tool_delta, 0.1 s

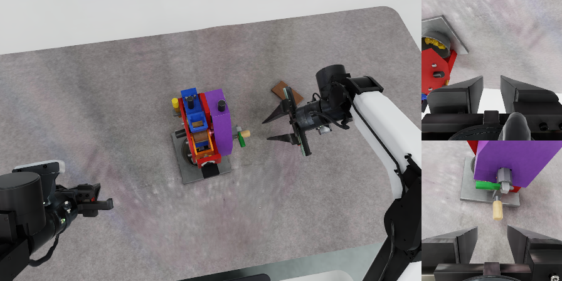R 147 629 292, -73 68 0, -25 -26 93, 39. L -238 540 125, 13 80 59, -99 14 3, 22. Camera 748, 0 92 39, 100 0 0

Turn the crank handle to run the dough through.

R506487467500501500501 L500500500500500500501
